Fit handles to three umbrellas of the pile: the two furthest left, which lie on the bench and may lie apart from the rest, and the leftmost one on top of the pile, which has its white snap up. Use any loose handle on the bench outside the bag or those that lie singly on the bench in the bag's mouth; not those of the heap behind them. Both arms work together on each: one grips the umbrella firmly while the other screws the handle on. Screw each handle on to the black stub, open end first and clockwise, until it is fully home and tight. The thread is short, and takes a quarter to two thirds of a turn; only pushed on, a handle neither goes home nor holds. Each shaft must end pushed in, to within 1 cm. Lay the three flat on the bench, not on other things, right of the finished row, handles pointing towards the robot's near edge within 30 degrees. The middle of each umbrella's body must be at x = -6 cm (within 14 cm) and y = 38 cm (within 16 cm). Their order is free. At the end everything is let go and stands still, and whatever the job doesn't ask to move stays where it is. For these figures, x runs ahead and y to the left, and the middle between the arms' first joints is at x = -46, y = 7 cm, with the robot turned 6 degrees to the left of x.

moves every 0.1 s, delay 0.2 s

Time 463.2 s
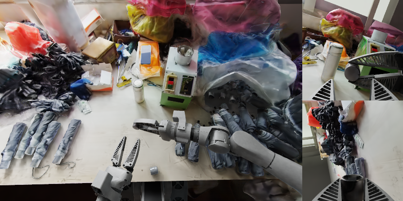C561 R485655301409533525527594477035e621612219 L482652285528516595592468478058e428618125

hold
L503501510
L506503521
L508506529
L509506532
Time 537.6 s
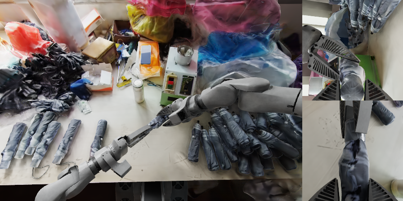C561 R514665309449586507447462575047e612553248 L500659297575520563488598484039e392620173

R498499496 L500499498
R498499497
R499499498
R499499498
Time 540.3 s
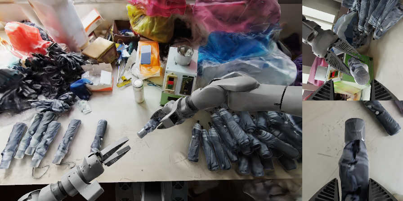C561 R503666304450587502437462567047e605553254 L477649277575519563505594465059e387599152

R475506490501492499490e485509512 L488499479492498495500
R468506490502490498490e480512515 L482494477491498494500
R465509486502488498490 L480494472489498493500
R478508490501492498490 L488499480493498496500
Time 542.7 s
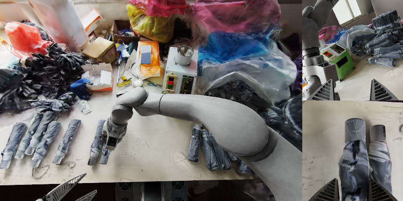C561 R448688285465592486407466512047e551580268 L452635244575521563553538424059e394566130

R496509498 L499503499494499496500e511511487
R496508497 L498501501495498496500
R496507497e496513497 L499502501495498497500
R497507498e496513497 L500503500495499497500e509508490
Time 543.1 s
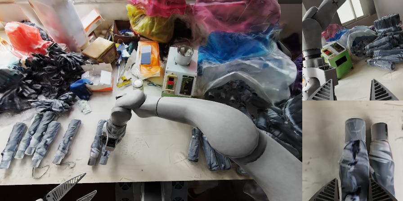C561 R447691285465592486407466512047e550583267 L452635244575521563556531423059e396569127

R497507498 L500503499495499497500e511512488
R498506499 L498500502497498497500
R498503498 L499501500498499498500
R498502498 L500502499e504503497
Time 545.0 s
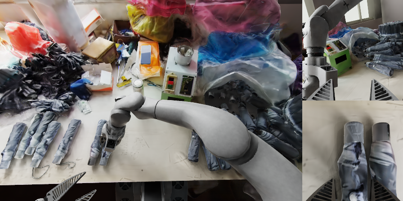C561 R446693284464592485407466511058e548586266 L452636244575521563562512422059e399570124

R501500503 L500500500485496489500
R505488504 L501502498485497489500e505496495
R510476504 L501503498485496489500e508502493
R514468508500502499500 L499500501488496491500
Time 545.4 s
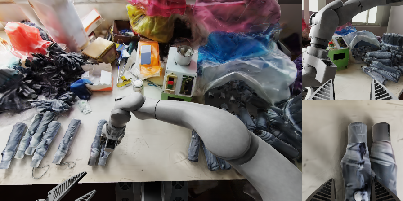C561 R446692284464592485407466511058e550585266 L452636244575521562566484426059e400568124

R518467510500503499500e523482506 L500500500490497492500
R519466511500504500500e526483505 L500501499490498493500e504503496
R515481508500503500500 L500501499493499496500e508509493
R519485509498508500500 L500499501493498495500
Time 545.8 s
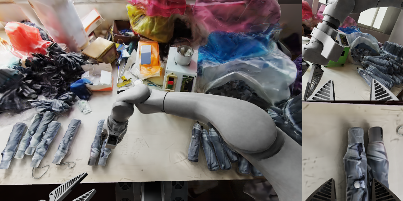C561 R452680286464592486407466514058e557578268 L452637244575522563566465433059e402568122

R526483509496513499500 L500499501491497492500
R527484511497512499500 L500501500491498493500e502503498
R529486512498513499500 L500502499490498493500e504505497
R533488512497516499500 L500499501488497491500
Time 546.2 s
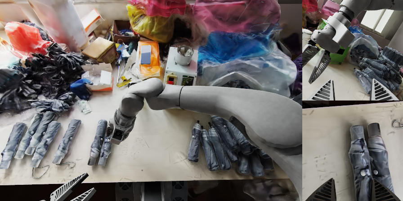C561 R459673290463592487409467527058e567573269 L452637244575522562564452440059e403569121

R525490511497513499500 L500500501491497493500
R526490511497513499500e525496495 L500502499491498493500e502504498
R531489511496515499500e530496493 L500501499488497491500e503506498
R525491509497512499500 L499500500491498494500
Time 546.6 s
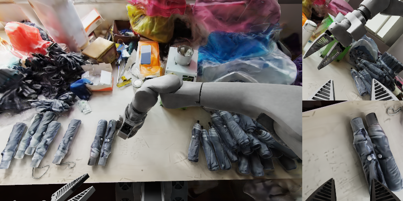C561 R470669293462592490416470544058e577568268 L452637244575521562559437450059e403569121

R525491509498512499500 L500501500494498496500
R530490509497515499500 L500500501495498496500
R526492509497513500500 L500501500496499497500e504509497
R526492510497513500500 L499502499e506512496
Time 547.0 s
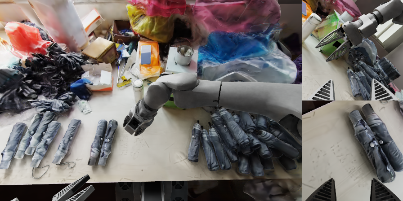C561 R480666297462592493425473561058e586566266 L452636244575521563555427459059e404571120

R531491510497515499500
R526493510498512499500
R526493510498513500500e520502490
R531492510496516500500e523504487
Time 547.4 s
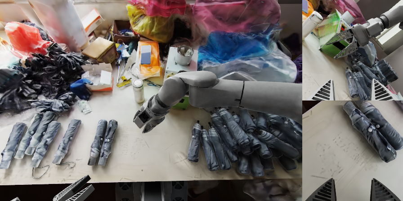C561 R490662301461592496437476574058e595564262 L452636244575521563554425460059e405573120

R525495506496513500500 Le504508497
R526496506497512499500 Le505509497
R531493508497515499500
R526494509498512500500
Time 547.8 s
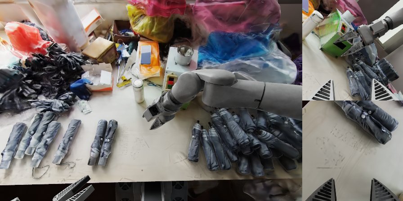C561 R500660304461592499451480585058e602564258 L452637244575521563554426460059e406574119

R527495509498513500500
R532495509497516500500
R527496508497512499500
R527496508497512499500e512505490
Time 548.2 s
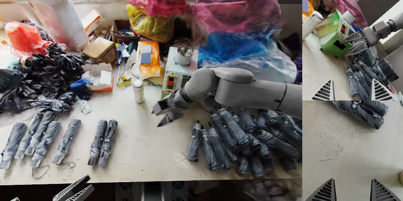C561 R511657308462592504469484594058e608563254 L452637244575521563554426460059e406575119

R532496508497515499500e514507487
R527499504497513500500
R526500505497513500496
R531498508497515500500 Le503505498
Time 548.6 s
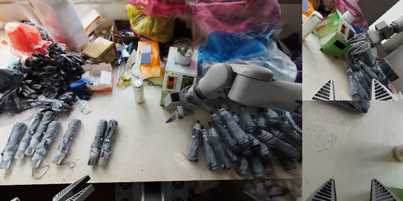C561 R522656312464593507485487598058e613564249 L452637244575521563554426460059e406575119

R526497508498512500500 Le503505498
R527498508498513500500
R532498509498516500500
R528498508498513499500
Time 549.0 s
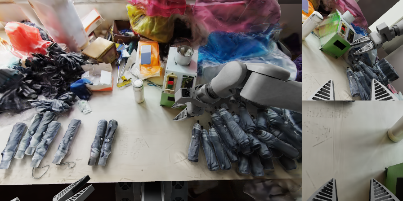C561 R532655314465593510502491600054e617565245 L452637244575521563554426460059e407576118

R528499507498512499500
R533499509498515500500e507508491
R528499508498513500500e506508492
R529504505497513500500
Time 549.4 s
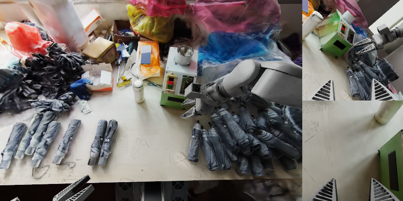C561 R544654319468594514521493597054e620565242 L452637244575521563554426460059e407576118

R533504506497515500500
R529503506498513500500
R529503506498513499500
R533503508498515499500
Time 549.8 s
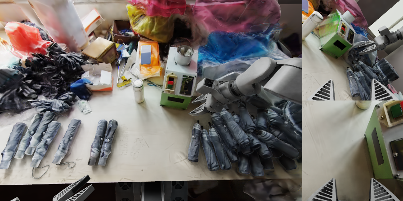C561 R555655322471594516539496592054e622567239 L452637244575521563554426460059e407576118

R529503506498513500500
R529505505498513500500
R533505507498515500500
R530505506498513499500
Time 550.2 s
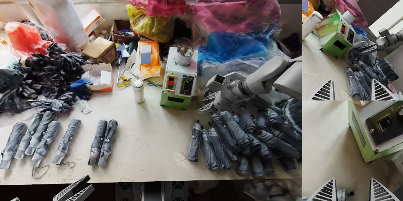C561 R566656325475595519555498584054e623568238 L452637244575521563554426460059e407576118

R530506505498512499500
R533507506498514500500
R530507505498513500500
R531508505498513500500
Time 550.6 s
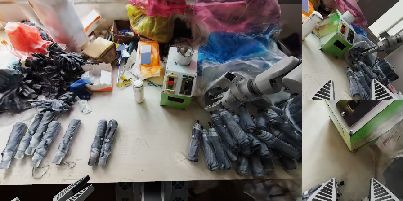C561 R579657328480596521569499572054e623569237 L452637244575521563554426460059e407576118

R533509506498514499500
R531509504498513499500
R530510504498513499500
R533510505498514500500
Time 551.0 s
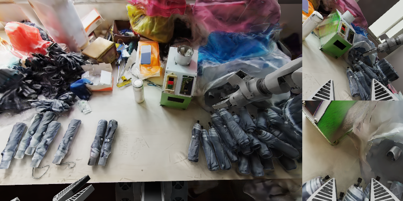C561 R591660331484596523581499558054e623571237 L452637244575521563554426460059e407576118

R530510504498513500500
R530511504498513499500
R532513505498513499500
R531513504499512499500
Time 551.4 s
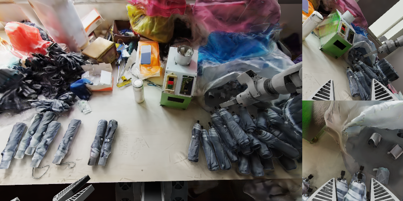C561 R604663334489597523591500542054e623573238 L452637244575521563554426460059e407576118

R527516505499512499500
R523519505499510499500e494502507
R520519504498508500500e494501508
R516509509500507500500
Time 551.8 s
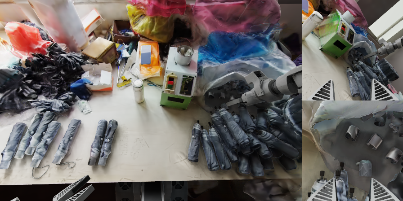C561 R615670335494597523596500527054e621574240 L452637244575521563554426460059e407576118

R509506507501504500500
R504511503
R500511503
R500511502
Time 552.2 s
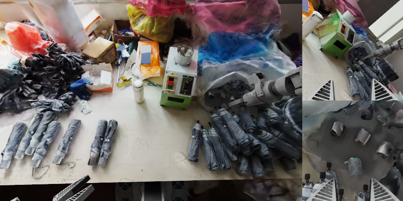C561 R620673338496597523598499520054e619575242 L452637244575521563554426460059e407576118

R499509502499501500500
R499508502e497497504
R498508501e498497502
R499502506
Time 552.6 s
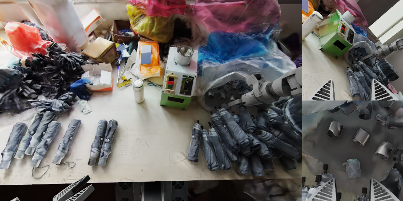C561 R620677338496598522598500519054e619576243 L452637244575521563554426460059e407576118

R498503504
R498506501
R499505500
R499503499
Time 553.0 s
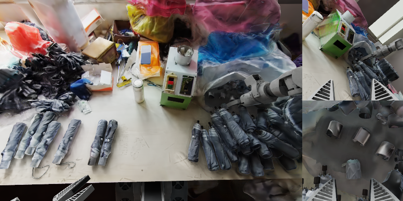C561 R621678340496597523598499519054e618576244 L452637244575521563554426460059e407576118

R499502499
R499502499
R499502499
R499502499
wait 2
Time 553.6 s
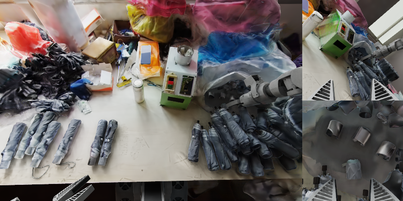C561 R620678339496597523598499520054e618576244 L452637244575521563554426460059e407576118

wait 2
R501510503500499500500
R501521505500497500500
R502531506500496499500
R501535507500496499500
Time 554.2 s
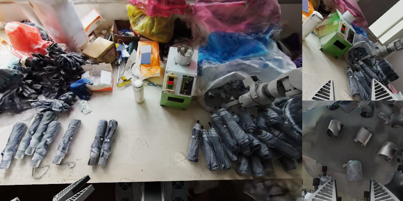C561 R620682340495597523598500521054e616578245 L452637244575521563554426460059e407576118

R500529505500497500500
R499524504
R500522504
R500519503
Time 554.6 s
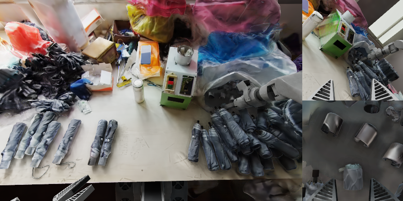C561 R620693343495597523597499525054e613584248 L452637244575521563554426460059e407576118

R500514502
R500506501500499499460
R500502500500499499460
R501499500500499500465
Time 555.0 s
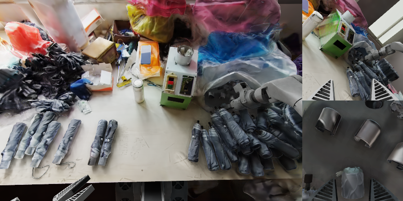C561 R620699344495597523597499525036e610587250 L452637244575521563554426460059e407576118

R501498500500500500466
R502497500500500500466
R501496501
R502484497 L507502503498502499500
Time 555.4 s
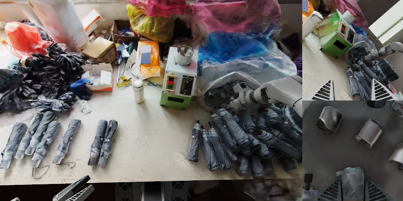C561 R620699344495597523597499526035e611587249 L452637244575521563554426460059e406576119

R503473494 L514503506496503497500
R504464493 L517503507496504496500
R504460492 L516503506497504496500
R505459492e514485487 L515503506497503497500
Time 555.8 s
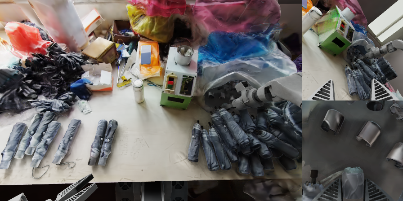C561 R620691342495597523596499526035e614583247 L456638245578522559551423461059e404578121

R504472495e508492492 L510501505498502498500
R500475492500500500490 L513502505497503497500
R497469491499498499490 L518504507496504496500
R495461492500497500490 L520505508495504495500
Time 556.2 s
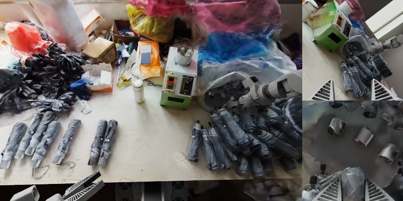C561 R621679339495597523596499527035e618577243 L461639247581521555546420462059e399581126

R498473495 L513502506497503497500
R489478495500495500490 L513502506497503497500
R478479492499490499490 L517503508496504496500
R471474492499488499490 L520505509495505496500
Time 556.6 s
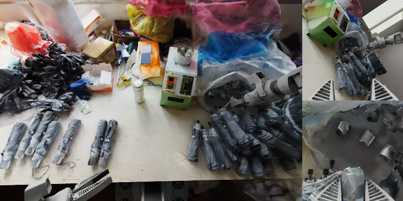C561 R618669336494597522595499531035e621572241 L467641250584519550541416464059e394584132

R483482496499493499490 L512503506497503497500e493511515
R482484495499492499490 L513502506497503497500e494512515
R475484490499489499490 L517503508496503496500
R468481489499487500490e502481496 L520504510496505496500
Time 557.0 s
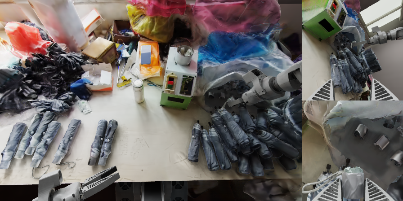C561 R609663333493598519590498544035e621568240 L474642252588518545535412467059e390588140

R470482487499487499490e502481495 L520504510495505496500
R466477492501486500490 L521504510495505496500
R469482490501486500490 L520504509496505496500
R471487485500486499490 L519504511496505496500
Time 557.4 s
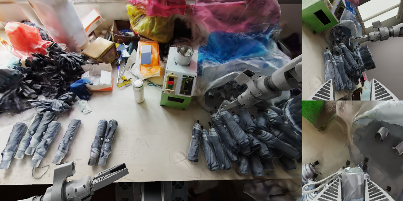C561 R597657327490598515580499560035e622563239 L483644255591515538527408472059e386593151

R469487483499486499490 L520504512496504496500
R470488484499487500490 L519504512496504496500
R472490483500487500490 L518503513496504496500
R471492481500486499490e501486495 L518503515496504496500
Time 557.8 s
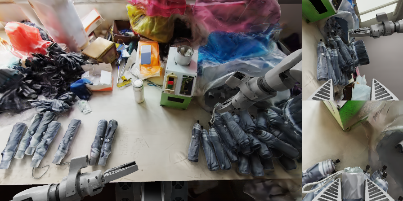C561 R585653320488599512568499574035e622559238 L491647258595511530519404477059e383597164

R472492480500487499490e500485496 L518502515497504497500
R470490482501486500490 L517501516498504497500
R470493480500486500490 L518501516497504496500
R472495478500486500490 L517501516497504496500
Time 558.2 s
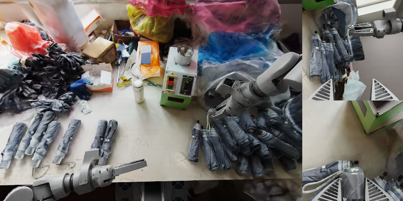C561 R574651311488599509553499585035e622555236 L500649261597507523512402483059e382601177

R473497477500486500490 L517500516497504496500
R473498475500487500490 L518499516497503496500
R473499475499487499490 L519499515496503496500
R483499486500492499490 L511498511498502497500
